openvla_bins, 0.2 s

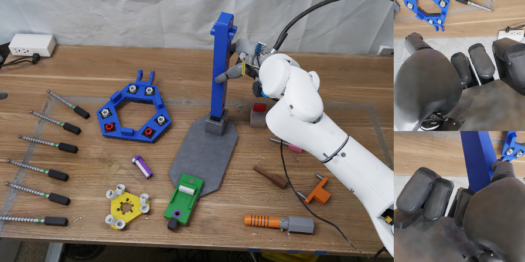R 65 -146 900, -47 38 79, -35 75 -57, 41, tips -32 -142 236, -31 -196 238, -7 -141 131, 15 -145 126, 32 -144 124. L -428 -108 768, 50 26 83, -36 -81 47, 88, tips -59 113 238, -60 214 237, -18 134 146, 1 139 144, 16 150 121. Camera 853, 1 -61 -79

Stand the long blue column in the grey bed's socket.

128 129 129 128 128 128 0 128 128 128 128 128 128 128 128 128 128 128 128 128 128 128 128 128 128 128 128 128 242 128 128 128 128 128 128 128 128 128 128 128 128 128 128 128
